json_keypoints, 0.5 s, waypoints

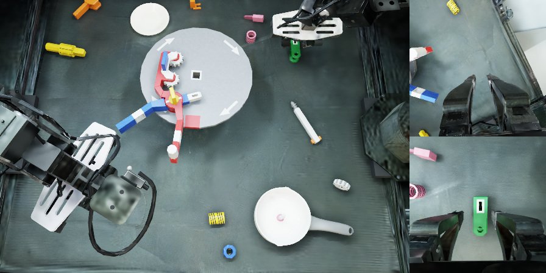R 235 -232 32, 27 3 -96, 2 -100 -3, 40. L -168 136 211, -11 -23 -97, -89 46 0, 16. Camera -263 -23 776, 33 1 -95, 2 -100 0
{"right": {"points": [202.9, -235.3, 147.8, 234.4, -201.8, 33.0, 235.5, -261.8, 31.5]}, "left": {"points": [-154.0, 163.4, 327.2, -183.5, 144.3, 211.1, -151.6, 127.9, 211.2]}}

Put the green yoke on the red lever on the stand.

{"right": {"points": [205.1, -238.0, 130.4, 236.0, -205.1, 15.1, 236.4, -266.0, 13.9]}, "left": {"points": [-153.9, 163.6, 327.4, -183.4, 144.4, 211.3, -151.6, 128.1, 211.4]}}
